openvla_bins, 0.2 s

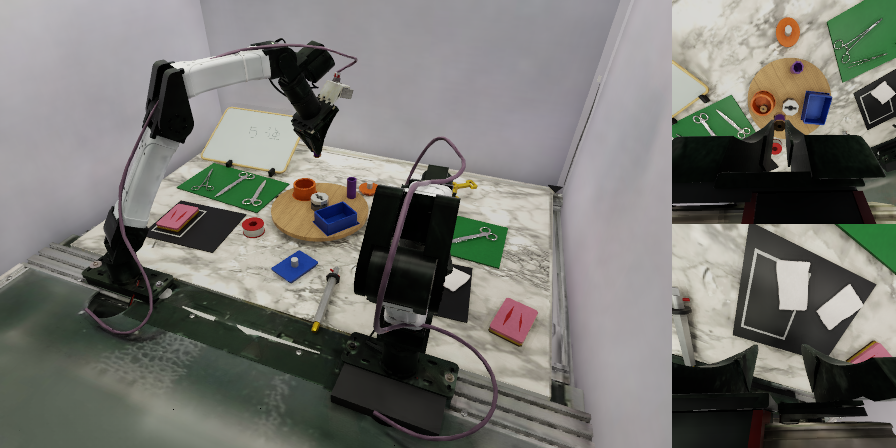R 159 110 881, -1 48 88, 100 -3 3, 72. L -48 -195 1074, 40 51 76, 63 45 -63, 19. Camera 673, 0 -80 -59

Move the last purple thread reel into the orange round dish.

128 128 128 128 128 128 212 123 130 142 129 126 125 0
